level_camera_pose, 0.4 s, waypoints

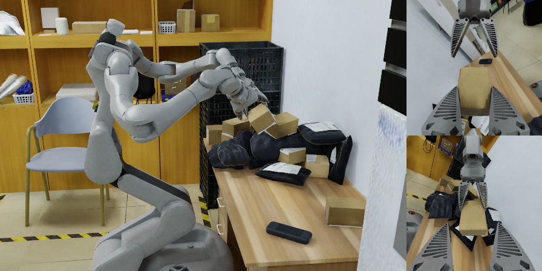R 205 516 1729, 39 54 74, 82 -58 0, 119. L 229 550 1828, 38 55 -75, -82 57 0, 84. Base. Camera 883, 0 34 94, 100 0 0
R551629682539554574582442500119 L557638707538555425418557500084 B500500500

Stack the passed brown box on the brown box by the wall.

R555636691540553575581441499120 L557638707538554425418557500044
